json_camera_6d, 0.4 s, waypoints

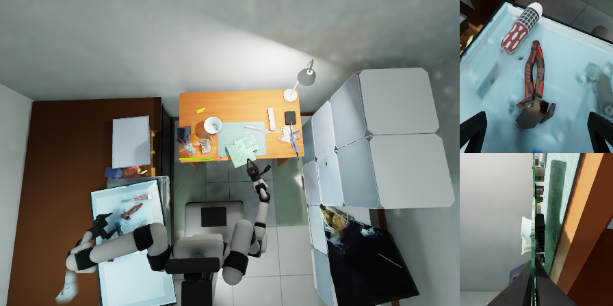R 114 45 1460, -37 -91 20, 5 19 98, 2. L -629 370 1304, 56 -32 76, 63 76 -14, 82. Camera 1465, 0 -19 -98
{"right": {"position": [0.114, 0.045, 1.460], "rotation": [0.929, -0.368, 0.029, 0.045, 0.193, 0.980], "gripper": 0.002}, "left": {"position": [-0.629, 0.370, 1.304], "rotation": [0.537, -0.560, -0.631, 0.630, 0.764, -0.142], "gripper": 0.082}}

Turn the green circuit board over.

{"right": {"position": [0.110, 0.043, 1.471], "rotation": [0.927, -0.372, 0.049, 0.023, 0.187, 0.982], "gripper": 0.000}, "left": {"position": [-0.628, 0.371, 1.305], "rotation": [0.531, -0.562, -0.634, 0.633, 0.761, -0.144], "gripper": 0.082}}
